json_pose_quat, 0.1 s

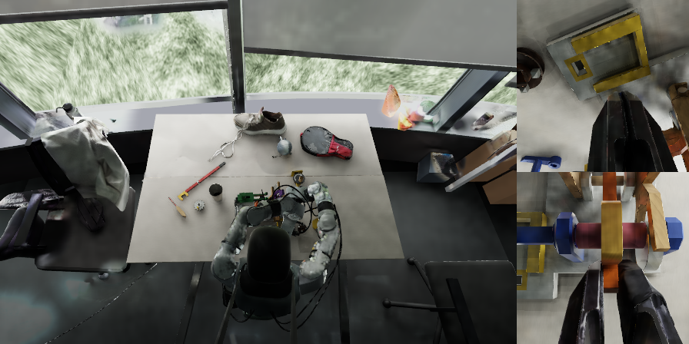R 336 -92 51, -10 64 -77, 99 14 0, 10. L 255 -74 65, 11 12 -99, 24 96 14, 0. Camera -92 37 1154, 46 1 -89, 7 -100 2
{"right": {"position": [0.336, -0.092, 0.051], "rotation": [0.261, -0.615, -0.710, -0.222], "gripper": 0.010}, "left": {"position": [0.255, -0.074, 0.065], "rotation": [0.050, 0.122, 0.989, 0.065], "gripper": 0.000}}

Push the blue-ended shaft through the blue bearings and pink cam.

{"right": {"position": [0.334, -0.091, 0.053], "rotation": [0.248, -0.633, -0.703, -0.211], "gripper": 0.000}, "left": {"position": [0.261, -0.071, 0.065], "rotation": [0.054, 0.109, 0.990, 0.067]}}
